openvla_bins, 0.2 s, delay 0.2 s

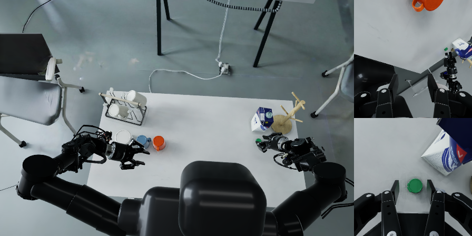R 443 118 1238, -31 -3 95, 80 -55 24, 49. L -142 178 1046, 77 29 56, 42 -90 -12, 50. Camera 1222, -1 -42 -91

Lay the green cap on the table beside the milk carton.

125 136 107 145 114 133 144 128 128 128 128 128 128 144
